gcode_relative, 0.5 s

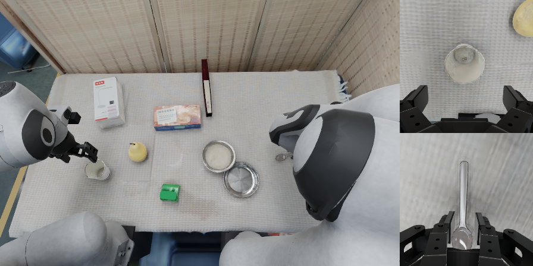R 367 -425 39, -2 1 -100, -94 -35 1, 25. L 251 330 181, -15 -4 -99, 6 -100 3, 85. Camera 77 -85 859, 40 4 -92, 6 -100 -2

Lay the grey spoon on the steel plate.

T1 G91 G1 X0.0 Y0.2 Z-12.5 A0.0 B0.0 C0.0 S24.7
T2 G91 G1 X0.0 Y0.0 Z0.0 A0.0 B0.0 C0.0 S84.6
